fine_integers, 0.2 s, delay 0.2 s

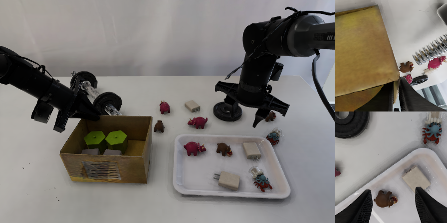R 432 -207 107, 20 -10 -98, -58 -81 -4, 50. L 458 184 95, 17 -66 -73, 96 -5 27, 6. Camera -8 -16 457, 80 1 -60, 0 -100 -1
43239,-20671,10745,29391,-9561,3436,4978,45844,18353,9493,18530,15799,-4198,580

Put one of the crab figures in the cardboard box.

44737,-26409,9008,28341,-11079,3782,4932,45850,18337,9482,18543,15793,-4186,114
